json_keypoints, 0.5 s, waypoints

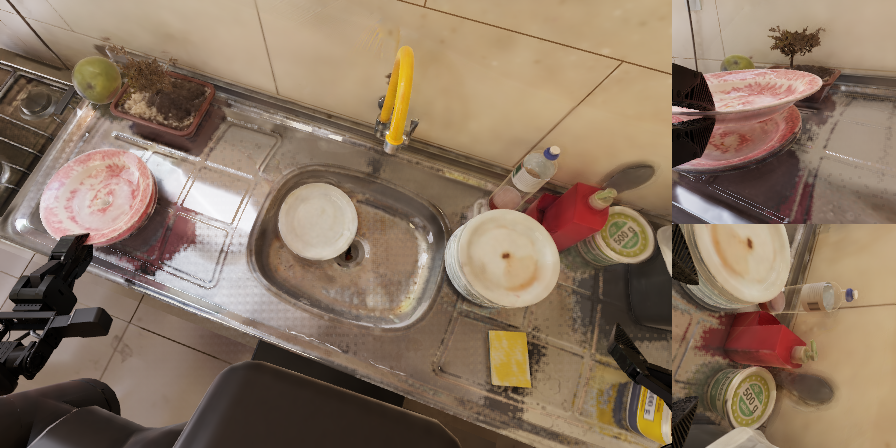R 380 -447 197, 76 30 -58, 39 -92 2, 95. L 177 552 123, 83 31 -45, -43 -15 -89, 6. Camera 168 12 822, 29 11 -95, 34 -94 0
{"right": {"points": [289.6, -483.4, 266.0, 358.3, -394.0, 195.5, 402.7, -499.7, 197.9]}, "left": {"points": [77.3, 514.2, 177.5, 172.0, 549.5, 111.5, 183.0, 553.5, 134.6]}}

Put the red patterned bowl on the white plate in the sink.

{"left": {"points": [132.1, 342.6, 166.9, 234.1, 354.1, 103.9, 243.1, 354.3, 121.8]}}
